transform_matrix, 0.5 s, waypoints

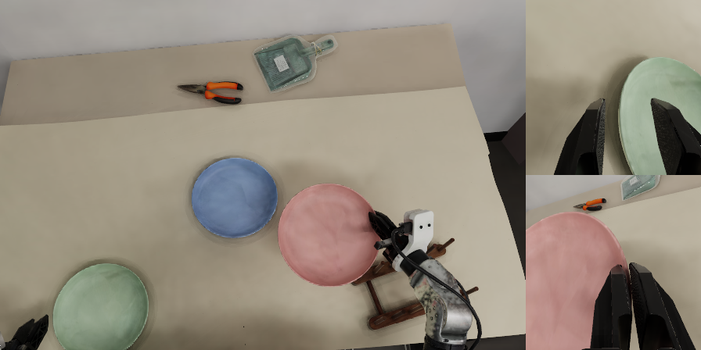R 357 -250 166, 85 42 -33, 28 -88 -39, 5. L 204 394 69, 85 -16 -51, 11 -88 46, 28. Camera 71 -33 1015, 41 -1 -91, -4 -100 0
right matrix: 0.451 0.285 0.846 0.357 -0.236 -0.876 0.421 -0.250 0.861 -0.390 -0.328 0.166; gripper: 0.005
left matrix: 0.520 0.109 0.847 0.204 0.443 -0.882 -0.158 0.394 0.730 0.458 -0.507 0.069; gripper: 0.028

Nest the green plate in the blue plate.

right matrix: 0.454 0.283 0.845 0.357 -0.237 -0.876 0.420 -0.250 0.859 -0.391 -0.331 0.165; gripper: 0.000
left matrix: 0.525 0.115 0.843 0.220 0.445 -0.882 -0.156 0.377 0.726 0.457 -0.514 0.024; gripper: 0.029
